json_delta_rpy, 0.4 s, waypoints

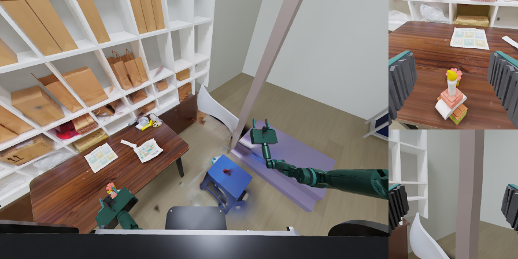R 677 -451 244, 94 0 33, 0 -100 1, 80. L 210 439 200, 54 77 -34, 82 -57 1, 58. Base. Camera 61 1 891, 64 1 -77, 1 -100 -1

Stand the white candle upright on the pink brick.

{"right": {"position": {"x": 0.1, "y": 0.3, "z": 0.0}, "rotation": {"roll": 0.0, "pitch": 0.1, "yaw": 0.0}}, "left": {"position": {"x": -3.6, "y": -3.2, "z": 4.5}, "rotation": {"roll": -0.2, "pitch": 0.1, "yaw": 0.1}, "grip": 0.71}}
